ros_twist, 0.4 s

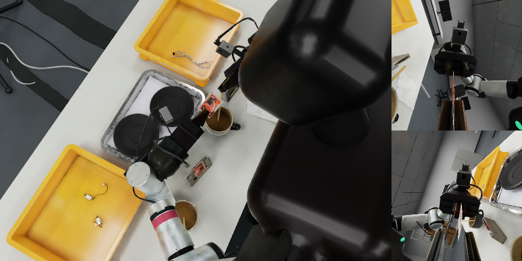R 238 -172 220, 32 95 0, 32 -10 -94, 24. L 256 -75 205, -22 -97 7, -19 11 98, 2. Camera 143 203 959, 14 -28 -95, -89 -45 0

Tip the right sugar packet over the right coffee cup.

right_twist: {linear: {x: -0.004, y: -0.049, z: -0.015}, angular: {x: 0.17, y: -0.02, z: 0.38}}
right_gripper: {position: 0.024}
left_twist: {linear: {x: -0.030, y: -0.003, z: -0.087}, angular: {x: 0.65, y: 0.23, z: -0.10}}
left_gripper: {position: 0.000}
